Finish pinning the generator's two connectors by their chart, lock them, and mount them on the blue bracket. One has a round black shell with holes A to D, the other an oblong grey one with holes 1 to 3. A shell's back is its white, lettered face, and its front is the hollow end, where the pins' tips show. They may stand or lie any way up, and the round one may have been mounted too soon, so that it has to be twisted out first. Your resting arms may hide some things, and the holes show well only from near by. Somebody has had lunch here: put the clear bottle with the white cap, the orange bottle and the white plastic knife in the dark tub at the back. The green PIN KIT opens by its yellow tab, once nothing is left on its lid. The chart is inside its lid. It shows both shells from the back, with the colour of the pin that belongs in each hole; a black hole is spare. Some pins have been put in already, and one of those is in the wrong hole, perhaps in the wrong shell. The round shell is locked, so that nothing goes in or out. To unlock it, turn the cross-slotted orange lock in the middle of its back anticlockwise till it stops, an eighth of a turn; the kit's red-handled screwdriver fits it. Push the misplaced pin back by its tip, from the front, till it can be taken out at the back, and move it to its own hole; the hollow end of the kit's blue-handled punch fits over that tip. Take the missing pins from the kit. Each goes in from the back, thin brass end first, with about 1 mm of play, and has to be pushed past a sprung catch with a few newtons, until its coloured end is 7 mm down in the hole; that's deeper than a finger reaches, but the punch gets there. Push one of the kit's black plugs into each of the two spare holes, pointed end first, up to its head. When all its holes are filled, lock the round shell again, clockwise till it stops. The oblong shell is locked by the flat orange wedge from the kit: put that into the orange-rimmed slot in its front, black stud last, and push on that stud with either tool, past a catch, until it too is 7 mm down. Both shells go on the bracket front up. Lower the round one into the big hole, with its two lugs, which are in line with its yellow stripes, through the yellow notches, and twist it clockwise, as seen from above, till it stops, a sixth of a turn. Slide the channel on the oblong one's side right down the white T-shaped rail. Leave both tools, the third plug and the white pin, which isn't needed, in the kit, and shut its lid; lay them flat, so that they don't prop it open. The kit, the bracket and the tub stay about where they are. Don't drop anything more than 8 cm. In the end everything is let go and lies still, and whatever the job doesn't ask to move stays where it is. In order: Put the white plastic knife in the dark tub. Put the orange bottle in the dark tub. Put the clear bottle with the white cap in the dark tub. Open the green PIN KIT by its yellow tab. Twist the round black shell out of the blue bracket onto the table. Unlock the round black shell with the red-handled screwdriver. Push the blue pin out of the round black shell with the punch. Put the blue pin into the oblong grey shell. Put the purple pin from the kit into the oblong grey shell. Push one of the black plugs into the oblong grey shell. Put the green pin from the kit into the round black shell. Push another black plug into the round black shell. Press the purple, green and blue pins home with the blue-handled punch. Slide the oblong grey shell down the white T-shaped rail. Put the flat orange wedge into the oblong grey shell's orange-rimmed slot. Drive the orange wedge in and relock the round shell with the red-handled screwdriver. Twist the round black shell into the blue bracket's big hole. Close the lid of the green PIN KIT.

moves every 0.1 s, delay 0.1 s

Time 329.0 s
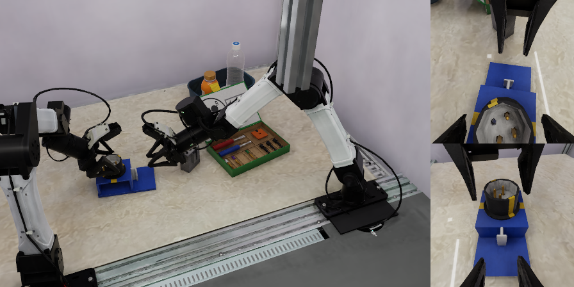C541 R454714478413547482480499598037 L433711474568568526536500407080

L495511500498496504500
L495510500498496504500
L495510500498497503500
L495510499498497503500
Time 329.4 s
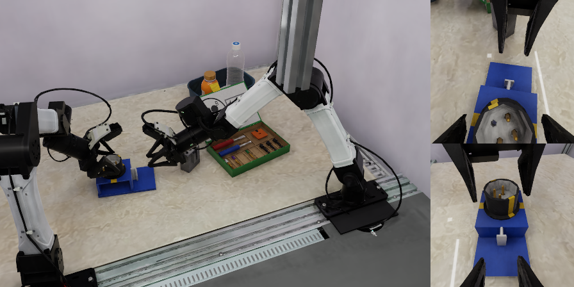C541 R454714478413547482480499598037 L433711474568569526536500407080

L496508499499497503500
L497506499499498502500
L498502501500499501460
L499499502501500500460
